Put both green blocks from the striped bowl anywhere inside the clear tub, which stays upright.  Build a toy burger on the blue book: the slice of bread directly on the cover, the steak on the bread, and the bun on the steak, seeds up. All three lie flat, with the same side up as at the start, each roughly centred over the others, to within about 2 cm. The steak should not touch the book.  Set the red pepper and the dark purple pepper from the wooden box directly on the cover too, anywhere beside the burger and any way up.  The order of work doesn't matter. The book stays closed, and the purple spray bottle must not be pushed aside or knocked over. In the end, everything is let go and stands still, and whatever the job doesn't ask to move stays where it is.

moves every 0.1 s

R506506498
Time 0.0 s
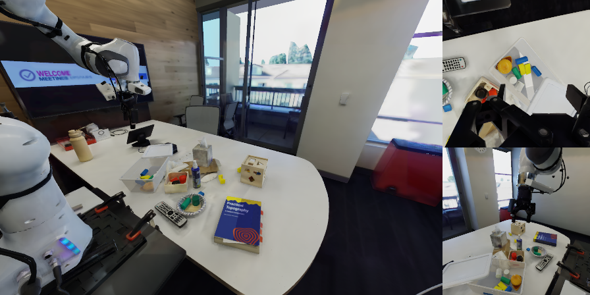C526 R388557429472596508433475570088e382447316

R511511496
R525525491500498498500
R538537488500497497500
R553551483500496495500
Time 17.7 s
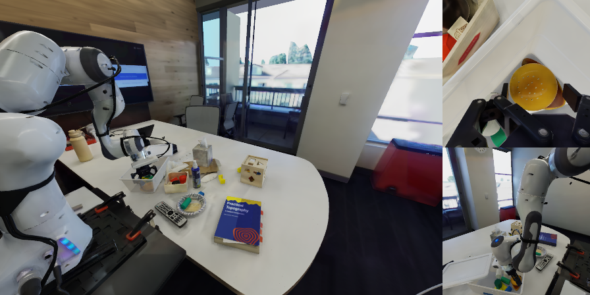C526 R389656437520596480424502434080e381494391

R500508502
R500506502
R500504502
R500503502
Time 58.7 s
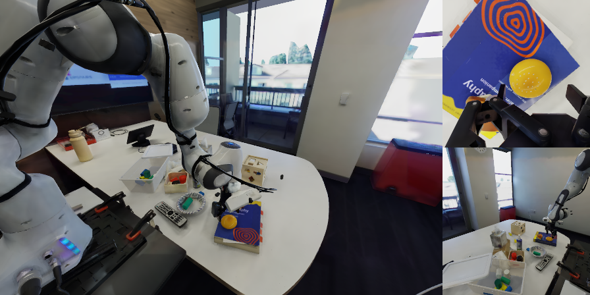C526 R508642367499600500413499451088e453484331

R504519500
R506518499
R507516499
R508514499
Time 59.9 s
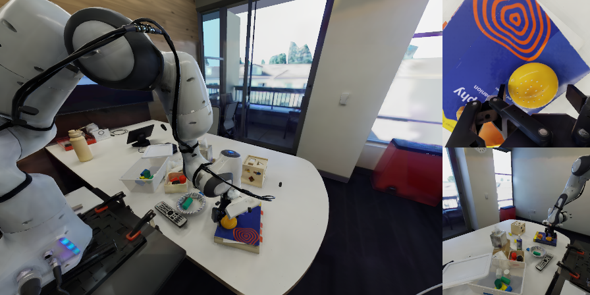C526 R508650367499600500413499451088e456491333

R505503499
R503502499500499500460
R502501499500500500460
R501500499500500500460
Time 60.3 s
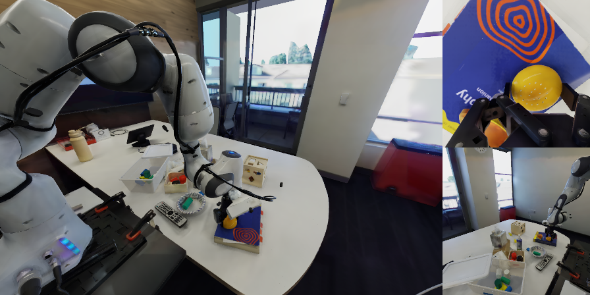C526 R509651367500600500413500451073e456491334

R500500498500500500460
R499500498500499500460
R499500498500499500460
R499500498500500500460
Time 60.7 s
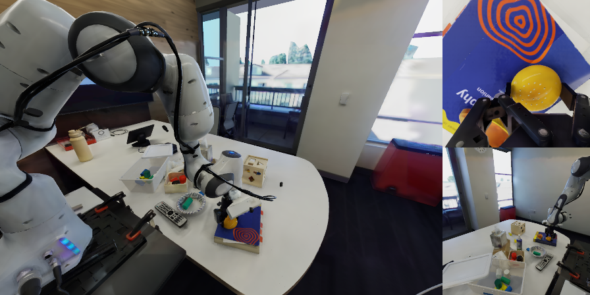C526 R509651367500600500413500451072e456492334

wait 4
R499495500
R499490500
R499482502
R499474504
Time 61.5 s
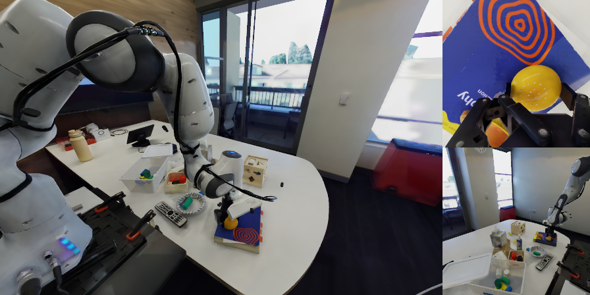C526 R510650366500600500413500451072e456491333

R501469514
R501467522
R504471537
R508476549
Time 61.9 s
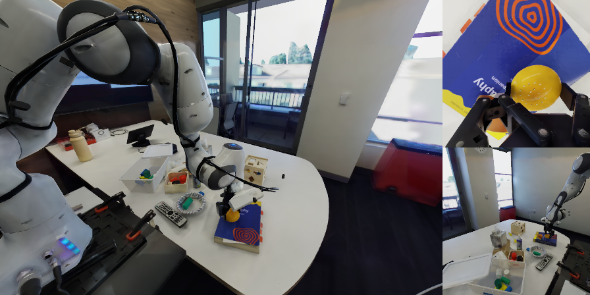C526 R513644372501600501413502451072e455488333

R511485554
R512493556
R509502547
R507509537
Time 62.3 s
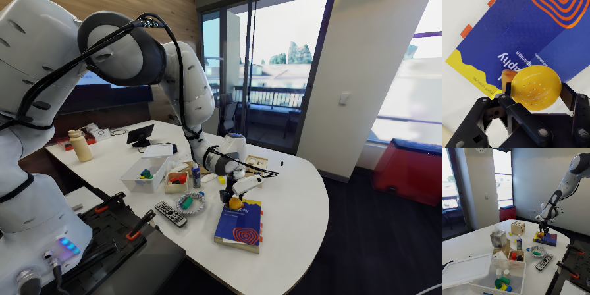C526 R516641385502600500413502450072e454489338

R504513525500501503490
R503514517500502503490
R501511512
R500508510
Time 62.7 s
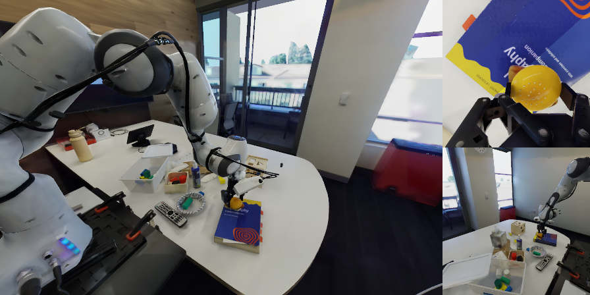C526 R517645389501600500413501450072e456494341

R499504510
R499501509
R499499509
R498499509
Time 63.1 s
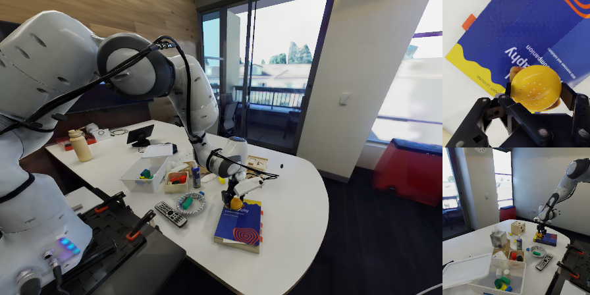C526 R518646389501600501413501451072e456495341

R497499508
R497499508
R498499505
hold
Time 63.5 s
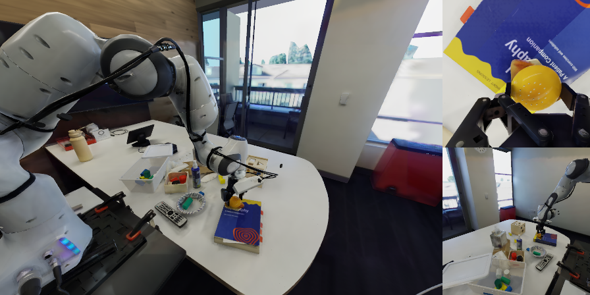C526 R517646392499600500412500452072e456495342

R501499498
R502500496
R501500497
hold
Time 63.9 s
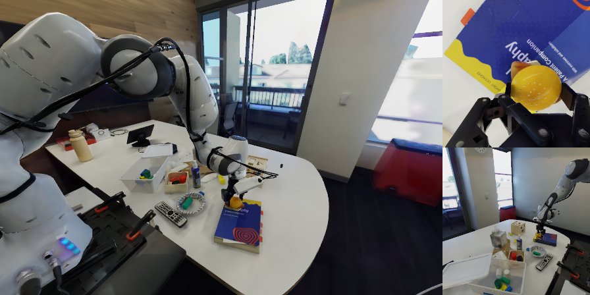C526 R517646391499600500412499452072e456495343

hold
hold
hold
R499499501500499500514
